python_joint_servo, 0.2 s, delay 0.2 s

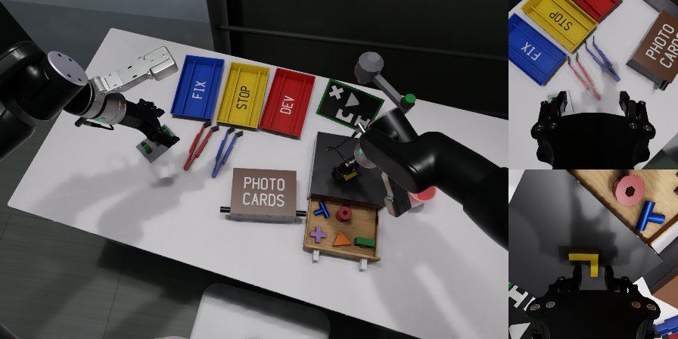R joints 105 27 -125 -79 -76 -50 -8, 497 -145 91, 12 12 -99, -70 72 0, 28. L joints -91 73 84 -108 -61 68 -31, 446 257 216, 33 -33 -88, -71 -70 -1, 67. Camera 151 -11 855, 36 9 -93, 24 -97 0
right.servo_j([1.826, 0.466, -2.182, -1.373, -1.331, -0.865, -0.133])
right.gripper.move(0.028)
left.servo_j([-1.592, 1.275, 1.458, -1.888, -1.062, 1.187, -0.542])
left.gripper.move(0.067)

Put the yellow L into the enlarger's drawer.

right.servo_j([1.790, 0.448, -2.188, -1.354, -1.330, -0.844, -0.117])
right.gripper.move(0.025)
